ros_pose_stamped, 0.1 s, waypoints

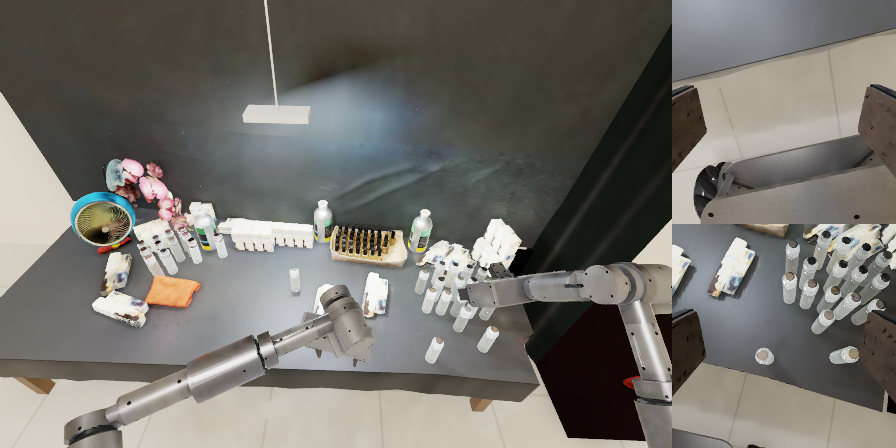R 519 -327 333, 57 11 -82, 19 -98 0, 78. L 445 -12 177, 16 -3 -99, -24 -97 -1, 78. Base. Camera 83 0 912, 75 0 -66, 1 -100 1
right_pose: {position: {x: 0.5186, y: -0.3274, z: 0.3329}, orientation: {x: -0.949, y: -0.092, z: -0.302, w: 0.029}}
right_gripper: {position: 0.0780}
left_pose: {position: {x: 0.4448, y: -0.0120, z: 0.1767}, orientation: {x: 0.990, y: -0.120, z: 0.079, w: 0.005}}
left_gripper: {position: 0.0780}
base: {forward: 0.0000, left: 0.0000, turn_left: 0.000}

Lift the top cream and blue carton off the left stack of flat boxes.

right_pose: {position: {x: 0.5186, y: -0.3274, z: 0.3330}, orientation: {x: -0.949, y: -0.092, z: -0.301, w: 0.029}}
left_pose: {position: {x: 0.4448, y: -0.0120, z: 0.1767}, orientation: {x: 0.990, y: -0.120, z: 0.074, w: 0.008}}
base: {forward: 0.0204, left: 0.0033, turn_left: 0.000}
